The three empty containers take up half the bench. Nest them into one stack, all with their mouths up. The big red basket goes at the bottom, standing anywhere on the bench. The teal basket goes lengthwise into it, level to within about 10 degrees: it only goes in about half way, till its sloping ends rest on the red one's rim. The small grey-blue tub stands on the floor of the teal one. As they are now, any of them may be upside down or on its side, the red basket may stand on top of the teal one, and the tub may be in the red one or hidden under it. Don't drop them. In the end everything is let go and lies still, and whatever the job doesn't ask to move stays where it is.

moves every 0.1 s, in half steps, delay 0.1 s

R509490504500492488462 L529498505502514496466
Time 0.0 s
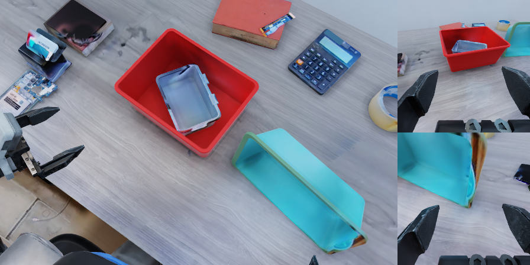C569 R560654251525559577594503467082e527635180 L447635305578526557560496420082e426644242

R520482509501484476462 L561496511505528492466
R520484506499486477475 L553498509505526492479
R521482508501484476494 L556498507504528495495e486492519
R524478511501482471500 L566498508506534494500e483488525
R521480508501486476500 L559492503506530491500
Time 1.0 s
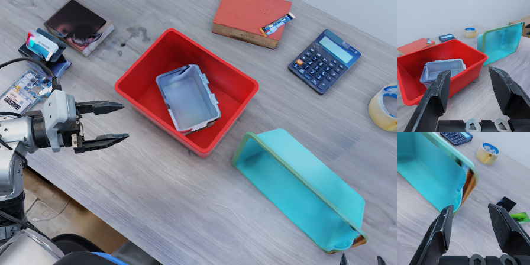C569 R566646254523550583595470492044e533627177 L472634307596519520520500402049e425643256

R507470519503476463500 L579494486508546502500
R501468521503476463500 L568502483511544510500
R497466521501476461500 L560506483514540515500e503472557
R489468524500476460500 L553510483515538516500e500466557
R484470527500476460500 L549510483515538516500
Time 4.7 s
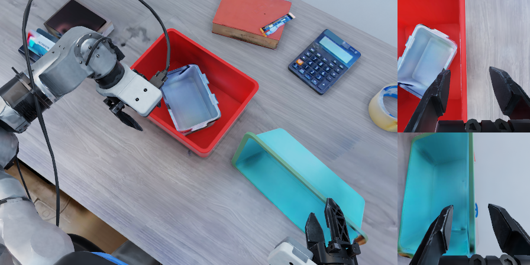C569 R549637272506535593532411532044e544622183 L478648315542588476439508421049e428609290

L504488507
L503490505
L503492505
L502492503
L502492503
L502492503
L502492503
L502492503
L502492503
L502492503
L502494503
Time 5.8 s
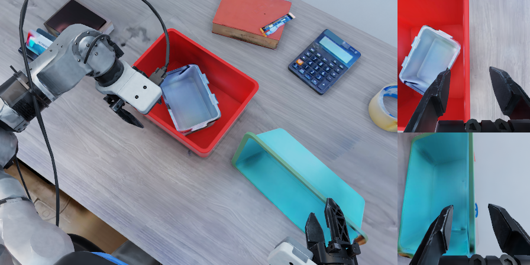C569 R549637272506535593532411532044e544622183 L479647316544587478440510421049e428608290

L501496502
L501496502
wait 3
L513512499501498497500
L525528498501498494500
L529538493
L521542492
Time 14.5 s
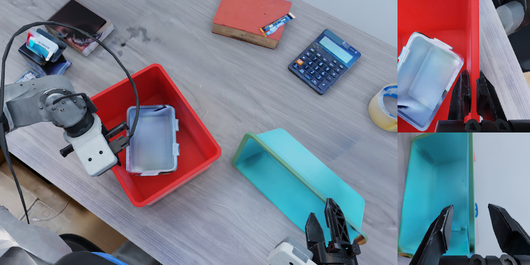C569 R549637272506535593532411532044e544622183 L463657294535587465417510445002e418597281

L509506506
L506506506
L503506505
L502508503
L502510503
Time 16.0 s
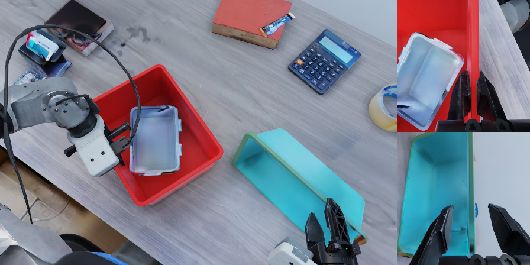C569 R549637272506535593532411532044e544622183 L464659294537586465417514446007e418600281

L496506498498496501523
L494504499499498503505
L493504497
L493502500
L494502499
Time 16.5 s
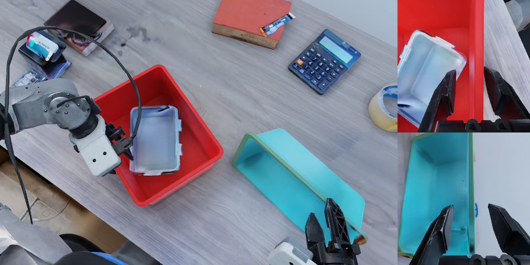C569 R549637272506535593532411532044e544622183 L465660295538586467418515445034e418600281

L494502499
L494502499
L482472509
L470442519497500502500
L473420529496496500500
L482416535496492500500
L500434540497480507500
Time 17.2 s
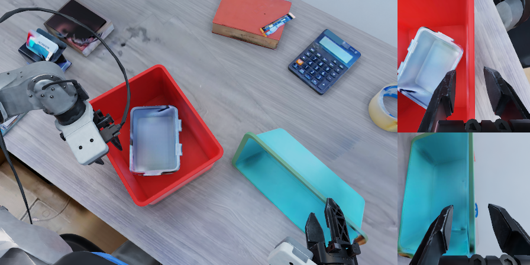C569 R549637272506535593532411532044e544622183 L460651298535587466417512446034e419596281

L513448546496468512500
L521472548495458518500
L526488548493456519500
L519500549495454522500
L521502548495454522500
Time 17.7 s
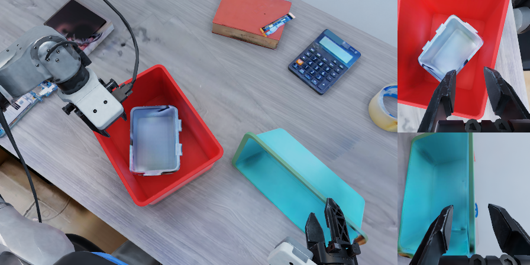C569 R549637272506535593532411532044e544622183 L465643309535589473431505428034e421598284

L517502546494452525500
L518506543493452523500
L514508541494452525500
L514506541494452525500
L515504538494452525500
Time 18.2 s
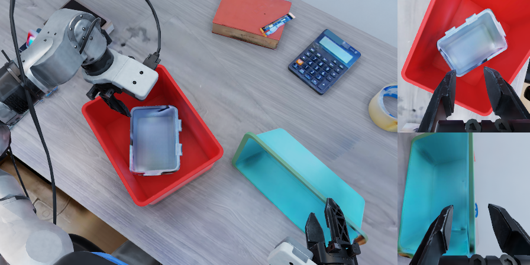C569 R549637272506535593532411532044e544622183 L472642318530594481456496410034e429603291

L511512533493450526500
L512514530494452525500
L511520529494452525500
L513528527497456521500
L512540523496458519500
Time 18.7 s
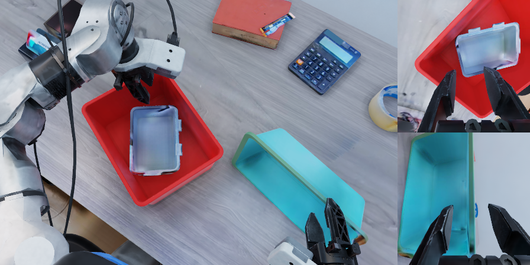C569 R549637272506535593532411532044e544622183 L478644325519597486488488401034e441601296

L507542515499470513500
L506536506503484508500e518500503
L500530504502492503500e506494501
L505526497
L504524495
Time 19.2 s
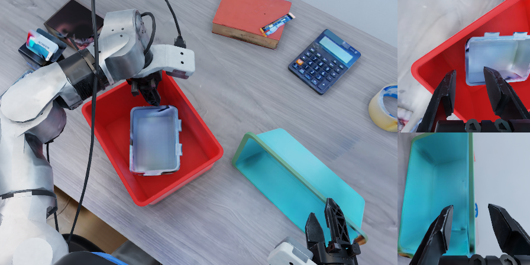C569 R549637272506535593532411532044e544622183 L480653327514598489504488401034e447603298

L505516497500498500500
L505512497
L503510498
L505508497
L508508497498498501500
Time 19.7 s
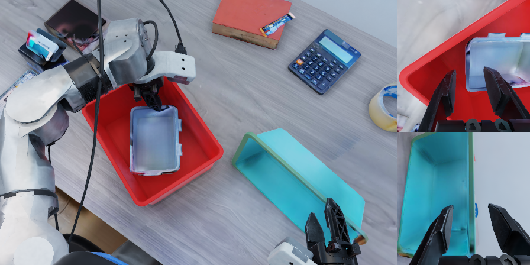C569 R549637272506535593532411532044e544622183 L480657327513598489506488401034e448604298

L508508497e508494502
L506506498e506490501
hold
hold
hold
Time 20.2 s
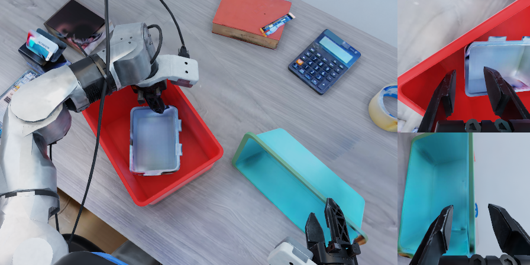C569 R549637272506535593532411532044e544622183 L481659326513598488506487401034e449604298

L499494503
L498496501
hold
hold
hold
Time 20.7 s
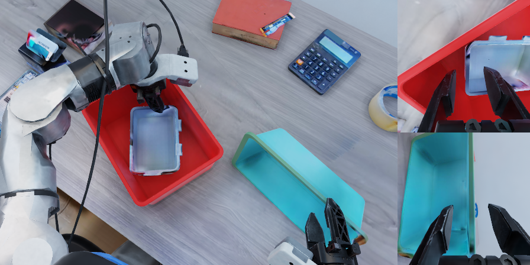C569 R549637272506535593532411532044e544622183 L481658327513598488507487401034e449604298

hold
L506514498
L511526498502500499500
L513534499
L510520501
L509516499
L506516498
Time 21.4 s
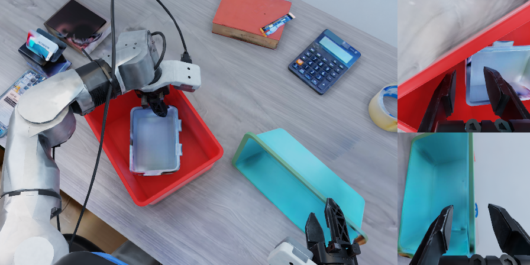C569 R549637272506535593532411532044e544622183 L482663326513599489506488401034e450606298

L505520497
L505516497
L505514497
L506512498
L506514498
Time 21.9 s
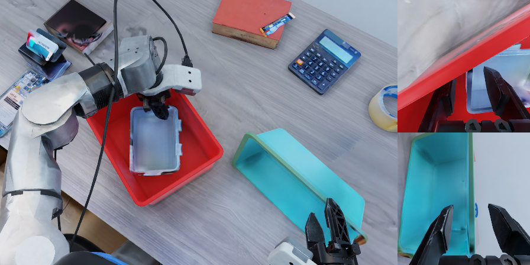C569 R549637272506535593532411532044e544622183 L482666326513599489506488401034e450608298

L503514498
L503510498
L503506498
L503502498
L503502498
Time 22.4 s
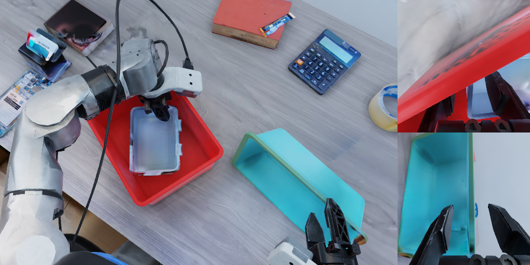C569 R549637272506535593532411532044e544622183 L483668326513599489506488401034e451609298

L503502498
L503502498
L503502498
L503502498
L503502498
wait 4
L501502497500500500467
L501502497500500500467
L497504499501500502479
L494504499
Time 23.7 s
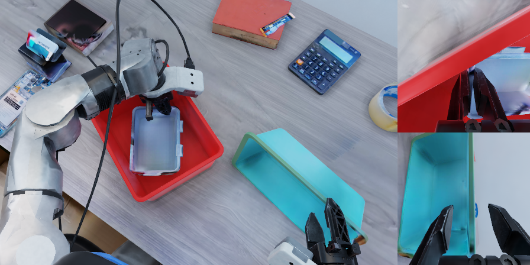C569 R549637272506535593532411532044e544622183 L484667326514598489506488401002e451609298

L494504499
L494504499
L494504499
L494504499
L494504499
L494504499
L494504499
L494504499
L496504498
L496474498
L496444498
L499436498
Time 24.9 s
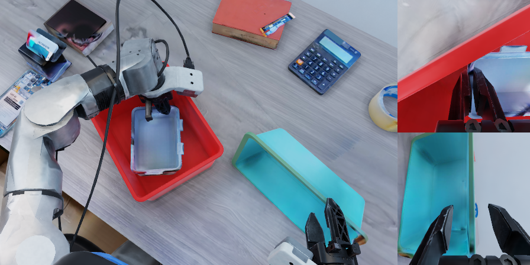C569 R549637272506535593532411532044e544622183 L483665326513599489507488401002e451608298

L501426502
L498420504
L496426505
L495428503
L493424504
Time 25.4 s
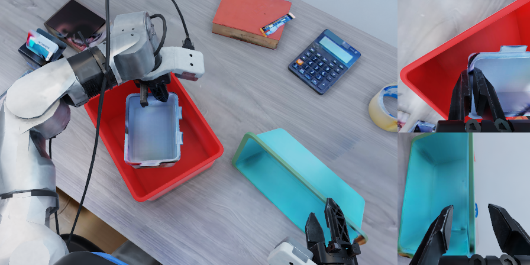C569 R549637272506535593532411532044e544622183 L483650325514598488506487401002e449599298

L494432506
L468450509506494501499
L441458516510490501499e457462485
L448466514510492501499e460466485
R497502507502500499500 L453480508506496498499
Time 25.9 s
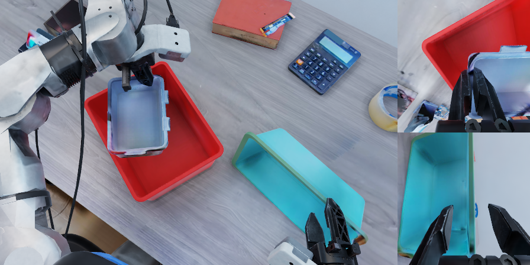C569 R549637272506535593532411532044e544622183 L477638328513599493511492401002e445592296

R492504514504500495500 L440498510507496500499
R490506518506500494500 L425492517512492500499
R495508518504502495500 L425492517512494500499
R497512518 L425490519512494500499
R500512519 L423492520514494500499
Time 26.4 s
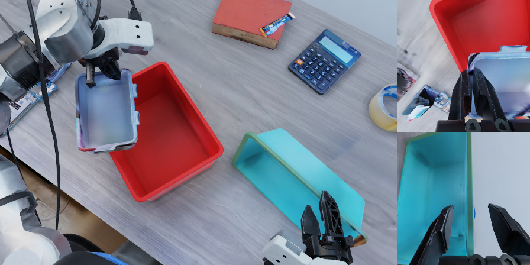C569 R548637275506532594529409529044e544624185 L464636329514599498515496401002e435590293

R500512519 L423492520514494500499
R500514519 L425492519514494500499
R500512519 L423492520513494501499
R501512521 L420490523513492501499
R501514521 L420490523513492501499
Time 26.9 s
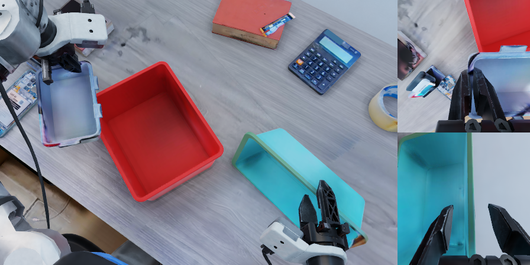C569 R548639280507532595529409528044e545627190 L445635333514599508521505402002e426590286

R502512518 L423492520513492501499
R500510512 L448494514510494501499
R502508511 L455494512508496502499
R500506512 L460496511507496500499
R500506512 L457496511506494501499
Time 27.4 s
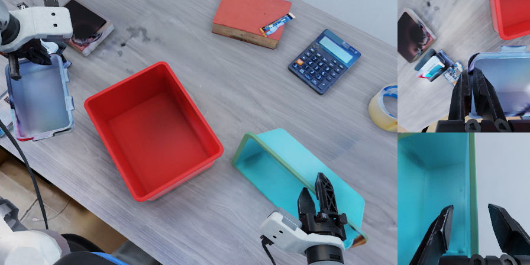C569 R548640284507532594530409529044e546628194 L432634336513598515525511404002e422590283

R498504508 L463496509504494500499
R500504507 L471496507
R499502506 L474498504504496500499
R499502506 L481498503
R499502506 L485498502
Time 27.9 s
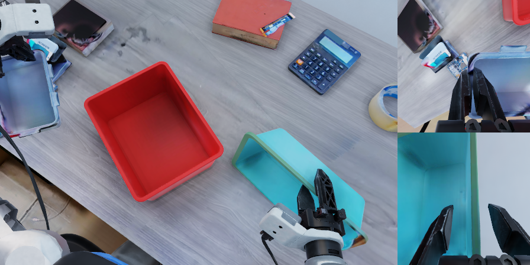C569 R548641285507532594530409529044e546629195 L425633338511598518528515405002e422590282

R499502506 L488498503
R499502506 L485498502
R500500504 L487500501502498499499
R500500504 L489500502
L494500502
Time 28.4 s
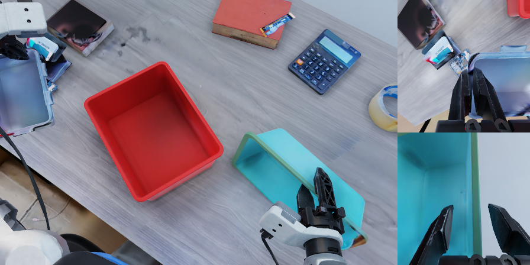C569 R548642286507533594530409529044e546629196 L423633338511597520528516405002e421590282

hold
R497498502
R497498502
hold
hold
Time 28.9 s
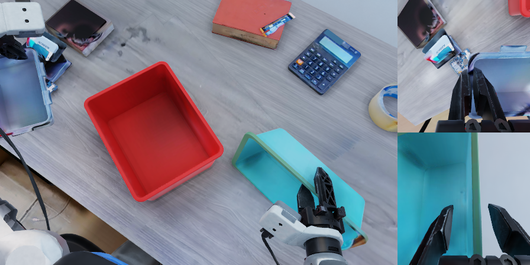C569 R548642286507533594530409529044e546630196 L422633338511597520529516406002e421590282

hold
hold
hold
R502500503501498497460
R506500506499500498460
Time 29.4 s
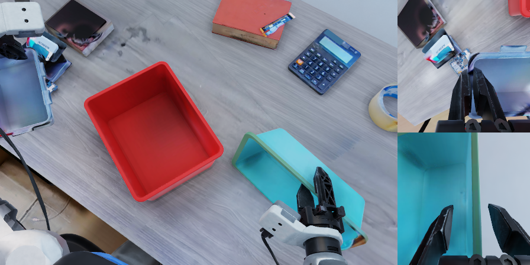C569 R548642286507533594529409529044e546630196 L422633338511597520529516406002e421591282

R506502506500500500470
R504504502500500500490
R504498502
R506498501
R506500501
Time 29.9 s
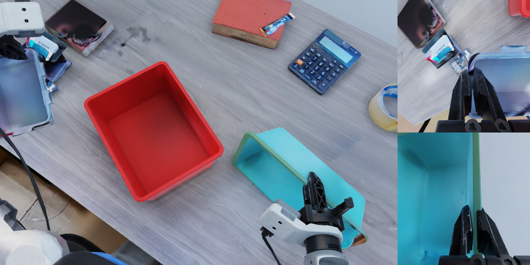C569 R548642287506533594528409530003e547629197 L422633338511597520529516406002e421591282

R506500501
R506470501499502503498
R506440501497502507498
R513422509498506511498
R521410522505510516499
R533422541509518522499
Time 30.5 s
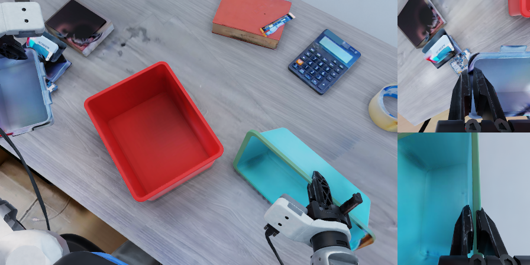C569 R549639286506541591533413537002e548628199 L422633338511597520529516406002e421591282

R544444550508524531499
R545462557505526537499
R544466558503526538499
R530464559501524539499
R518462562499520539499
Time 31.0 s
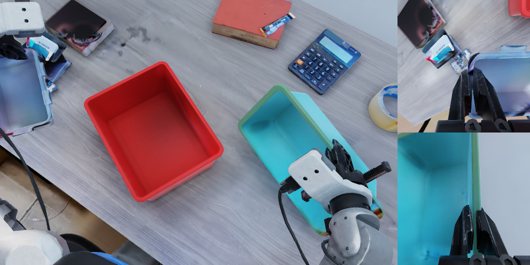C569 R555629298509543590561426529002e550627216 L422633338511597520529516406002e421591282

R502462563497516540499
R490464563495514541499
R475466561492508540499
R465466560491506541499
R450466555489502538499
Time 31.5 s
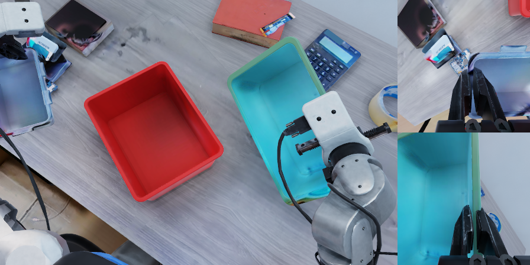C569 R552625311503552585583452526002e547621234 L422633338511597520529516406002e421591282

R441466552489500538499
R456468535493498526499
R451470531492496524499
R441466530491494523499
R438464530491492523499
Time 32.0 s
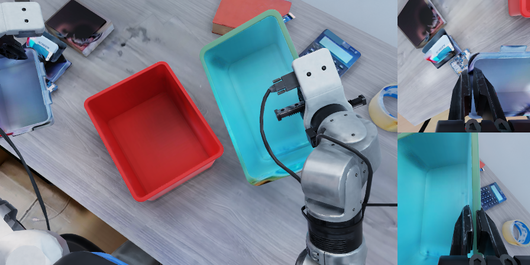C569 R541622319491561579593476529002e541613247 L422633338512597520529516406002e421591282

R428472524491488523499
R426480521488490522499
R426482518488490522499
R423488513487488520499
R420496508487486520499
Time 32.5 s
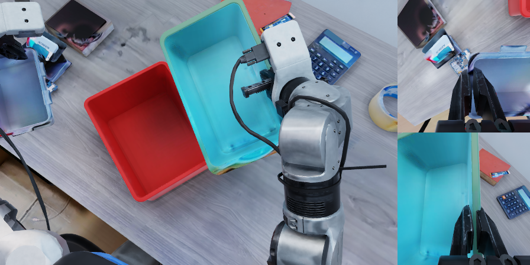C569 R526621324475567570593497536002e533605255 L422633338512597520529516406002e421591282

R415502504487486520499
R412504499486484519499
R411504495486482516499
R419502492485484514499
R436496496490486511499
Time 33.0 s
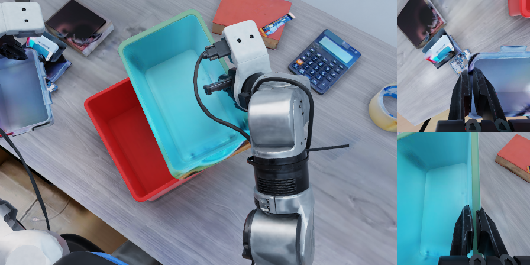C569 R509627323461573556589515542002e525602258 L422633338512597520529516406002e421591282

R449492494494490509499
R454492494495490508499
R451490493498488508499
R455488493497488507499
R465486496499490506499
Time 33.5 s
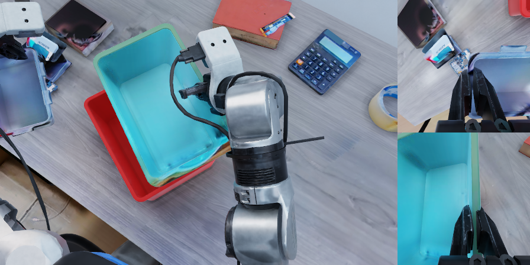C569 R499631320454576547586524545002e520601259 L422633338512597520529516406002e421591282

R469486496499492506499
R470484498502492506499
R469482500504490507499
R471482499502492506499
R471482499502492506499
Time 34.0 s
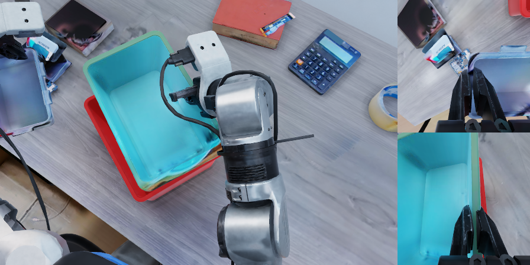C569 R495632319452577542585528545002e518600260 L422633338512597520529516406002e421591282

R474480500503492505499
R481478503507492503499
R486478504507494503499
R486476504508494502499
R487476506508494502499
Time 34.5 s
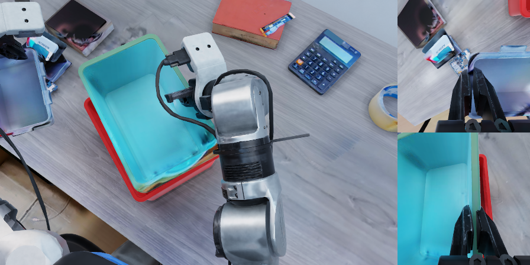C569 R493633318451577540584530545002e517599260 L422633338512597520529516406002e421591282

R486476504507492503499
R486480504505494504499
R486478504507492503499
R486476504509494504499
R486476504508494502499
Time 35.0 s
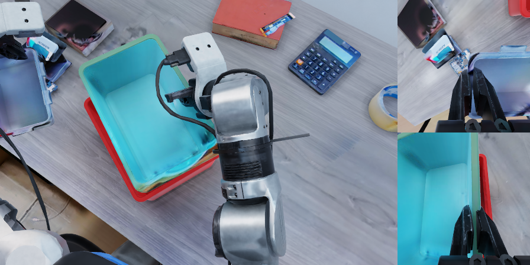C569 R493633318451577540584530545002e517599260 L422633338512597520529516406002e421591282

R486476504507494503499
R488480503506494501499
R488478503507494503499
R486476504508492505499
R486478504507492503499
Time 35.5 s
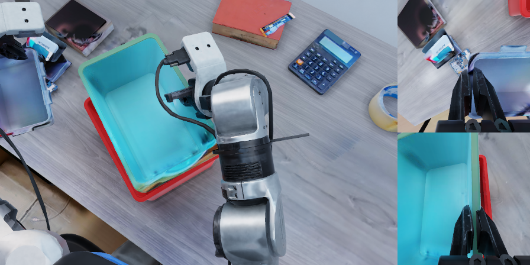C569 R493632318451577541584530545002e517599260 L422633338512597520529516406002e421591282

R488480503507494503499
R489478505508494502499
R489476505508494502499
R489478505506494501499
R488480503506494501499
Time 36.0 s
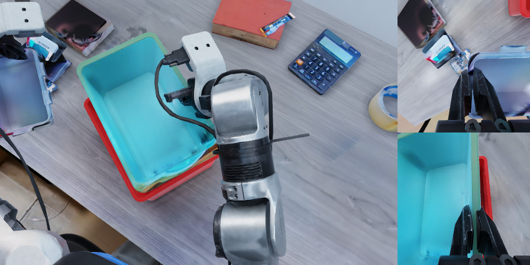C569 R493632318450577541584530546002e517599260 L422633338512597520529516406002e421591282

R488480503507494503499
R486478504507494503499
R488478503507494503499
R488480503507494503499
R488478503507494503499
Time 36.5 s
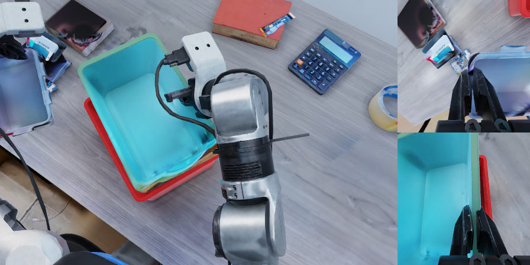C569 R493633318451577541584530545002e517599260 L422633338512597520529516406002e421591282

R488478503507494503499
R489480502506494501499
R488478503507494503499
R488480503507494503499
R484500508510490505499
R480522510516488506499
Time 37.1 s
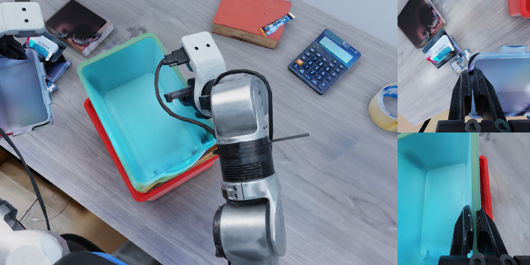C569 R493633318450576541584530546002e517600260 L422633338512597520529516406002e421591282

R480532510515488505499
R482522509514490500499
R485510510513492499499
R486500509512492500499
R486496509510492501499
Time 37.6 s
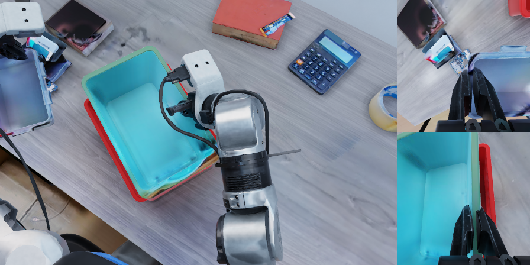C569 R492643318448574542582531548002e518608259 L422633338512597520529516406002e421591282

R486494509510492501499
R487500506507492500499
R487500506507494500499
R487498506507494500499
R487500506507494500499
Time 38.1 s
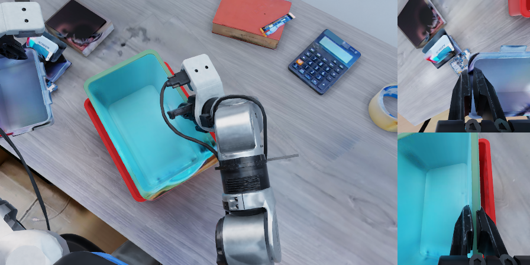C569 R492646319448574542582530549002e518610258 L422633338512597520529516406002e421591282

R487498506507494500499
R489494505506494501499
R489488505506494501499
R489488505506494501499
R489488505506494501499
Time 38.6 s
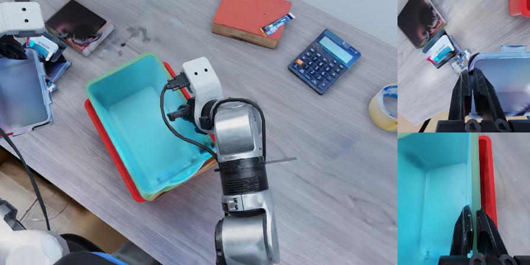C569 R492648319447574542582530549002e517611258 L422633338512597520529516406002e421591282

R489488505504494500499
R489488505504494500499
R488486503504494500499
R488486503504496500499
R489486502504496500499
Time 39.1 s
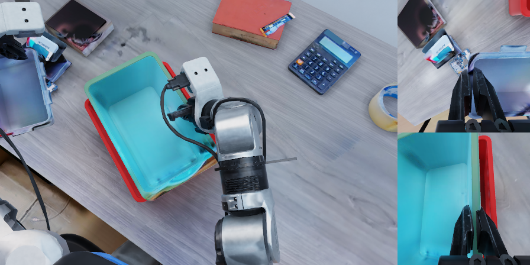C569 R492648319447573542581530550002e517611258 L422633338512597520529516406002e421591282

R489488502504494500499
R489486505506494501499
R489488505506494501499
R489488505506494501499
R490486504504494500499
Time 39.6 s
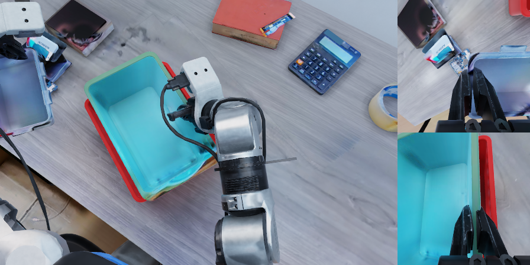C569 R492648319447573542581530550002e517611258 L422633338512597520529516406002e421591282

R490486504506496498499
R490486504504496500499
R490486504504496500499
R490488504504494500499
R490488504504494500499
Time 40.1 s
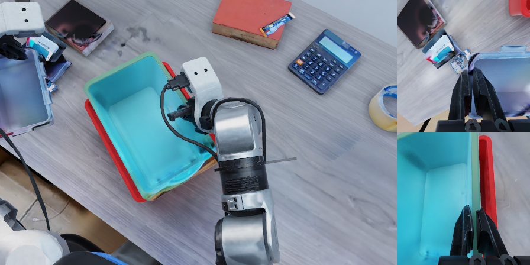C569 R492648319447573542581530550002e517611258 L422633338512597520529516406002e421591282

R490486504504494500499
R490486504504496500499
R490486504504496500499
R490486504506496498499
R490486504507496500499
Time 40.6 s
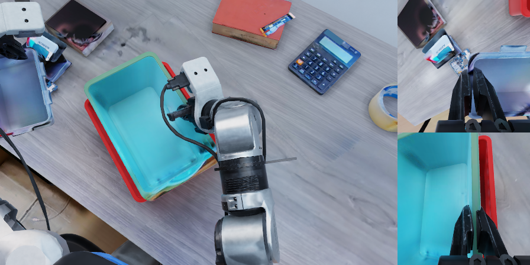C569 R492648319447573542581530550002e517611258 L422633338512597520529516406002e421591282

R490486504506494501499
R489486505504494500499
R490488504504494500499
R490488504504496500499
R490486504504496500499
